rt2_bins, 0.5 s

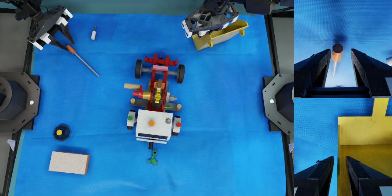R 213 -160 83, 7 2 -100, 36 -93 0, 15. L 205 293 17, -26 -38 -89, 80 -59 2, 26. Camera -136 20 657, 23 -1 -97, 1 -100 1

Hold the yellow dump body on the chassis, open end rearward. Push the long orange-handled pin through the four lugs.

0 129 129 126 128 128 128 194 128 128 128 128 128 128 153
